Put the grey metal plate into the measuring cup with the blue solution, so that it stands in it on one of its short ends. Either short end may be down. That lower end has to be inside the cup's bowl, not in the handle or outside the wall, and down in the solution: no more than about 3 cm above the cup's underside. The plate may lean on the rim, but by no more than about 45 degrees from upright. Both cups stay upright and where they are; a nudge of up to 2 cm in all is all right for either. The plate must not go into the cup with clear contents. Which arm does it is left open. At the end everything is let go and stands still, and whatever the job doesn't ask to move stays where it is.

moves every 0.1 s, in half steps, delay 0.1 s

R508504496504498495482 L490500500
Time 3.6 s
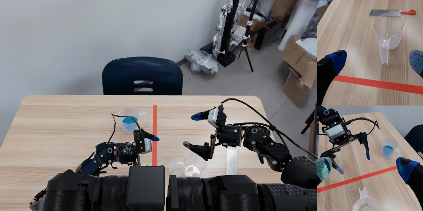C551 R523662360410529532532493595091e592630294 L507698358589539524515524404092e430666301

R515512493508496489482 L480498500
R531524485514490478471 L453500500
R544530480520486470480 L436502500e449458505
R561542475526482462471 L412506502e439444505
R566546471529480457480 L395506505
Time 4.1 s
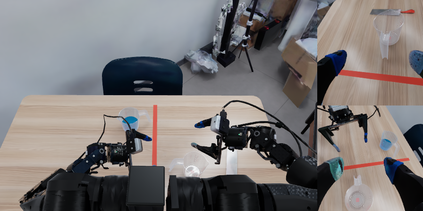C551 R531667356414542529518472594047e592625292 L496697357590537522515522404092e424661301

R568552471526476454490 L399502510
R566554467523472455500 L415504505
R567556470523472455500 L443500503e476462509
R564556467520470455500 L461500506e479466515
R561558468520468455500 L479498505
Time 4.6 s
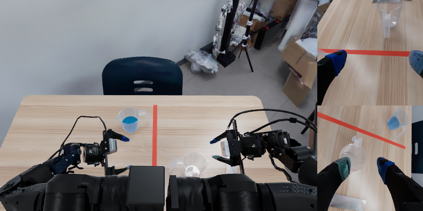C551 R547680349430568523478449583037e592618290 L479698357590539522514522404092e417652301

R558558468519468457500 L491494509
R555560469516468455500 L499496504
R552562469516468455500
R546562471517468456500 Le495484514
R543564472516470455500 Le494480515
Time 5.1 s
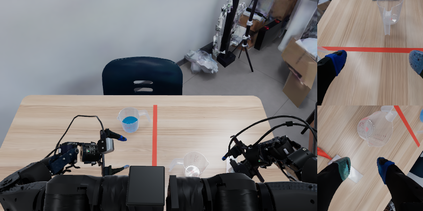C551 R561695344457587522436453561037e592616290 L478698358589538524515523404092e415650302

R537566473516470455500 L498496503
R533568475516468455500 L498494506
R524570478516468457500
R520574480516470457500
R513578482516472462500
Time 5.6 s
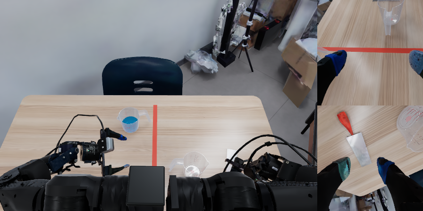C551 R572710341492594533408480533037e592620291 L477697359589539523515524404092e415648304

R507578483512474467500 Le496488509
R505572486509482474500 Le496488509
R500564490509486481500
R499548492505492489500
R499534492499496494500
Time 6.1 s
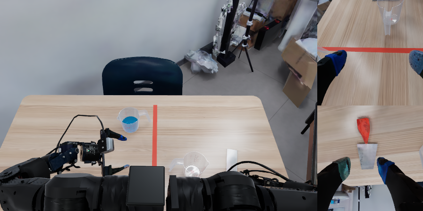C551 R574725340506590543401499517037e591633291 L477697359589539523515524404092e414647305

R499518494
R499508494
R498504496e501498508
R501504496
hold
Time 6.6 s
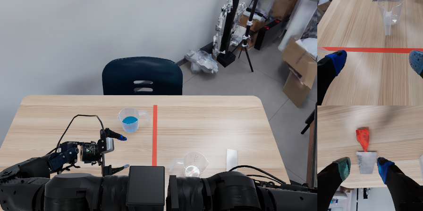C551 R573728339506591542401500515037e590636291 L477697359589539523515524404092e414647305

hold
hold
hold
hold
hold
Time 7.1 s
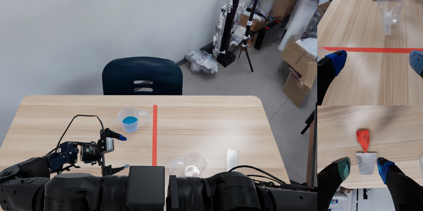C551 R574728339506591542401500515037e590636292 L477697359589539523515524404092e414647305

hold
hold
R500504497
R499510494
R499512494
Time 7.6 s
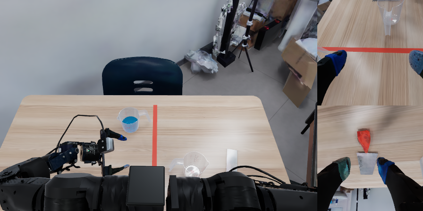C551 R575728339508590542401501516037e590636292 L477697359589539523515523404092e414647305

R496514492
R494514491
R495512489
R494514491500498503500
R495516489
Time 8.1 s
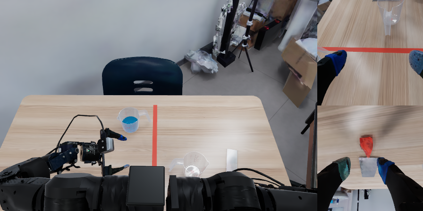C551 R575731338507590543401500516037e590638292 L477697359589539523515524404092e414647305

R495514489e499504509
R495514494e497506510
R496512502
R496510505
R494512501
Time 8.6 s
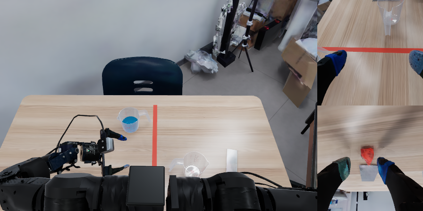C551 R575734336507590542401501515037e589639293 L477697359589539523515524404092e414647305

R494512501
R494512501
R496512499
R500500500
R500500500500500500500
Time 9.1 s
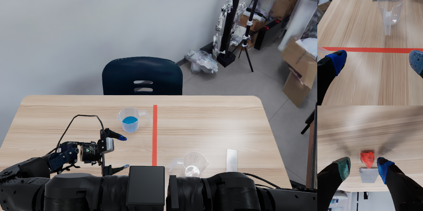C551 R575736337507590544401501515037e589641293 L477697359589539523515524404092e414647305

hold
hold
R498500499500500500463
R498500499500500500463
R498500499500500500478
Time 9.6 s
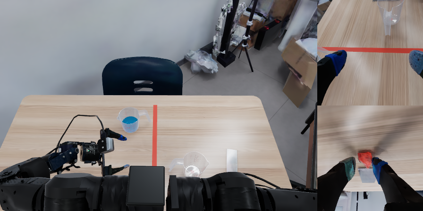C551 R575736337507590544401501515019e589641293 L477697359589539523515524404092e414647305

R500500500500500500482
R500500500500500500482
R500500500500500500482
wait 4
R500490500500504503490
R499482502501506506490
R498460503502512511490
R500442507501518516490
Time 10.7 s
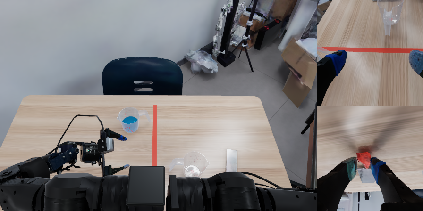C551 R574733337505590543402496520018e590637292 L477697359589539523515524404092e414647305

R493416512503524522490
R491398516504528528490
R483384523504532532490
R483378527502534534490
R471380536503534540490
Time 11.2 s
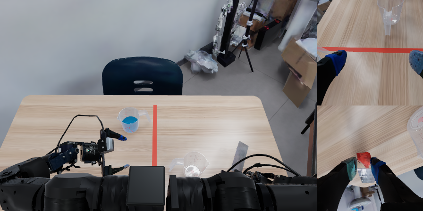C551 R569709340492590543417470547018e592619290 L477697359589539523515524404092e414647305

R467386538502534541490
R459400542503532544490
R456410547503532544490
R449420549500530547490
R443426550499528549490
